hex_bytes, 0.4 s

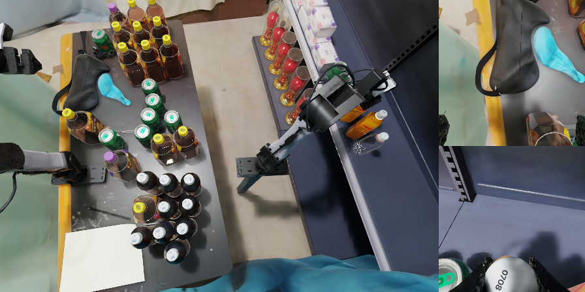R 650 774 487, 81 51 30, 36 -1 -93, 29. L -572 583 445, -3 88 48, 100 1 5, 94. Camera 896, 3 95 32, 100 -4 0

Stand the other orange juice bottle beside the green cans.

80680A7A67E67D67F856B8038848047AB7FD8296CE
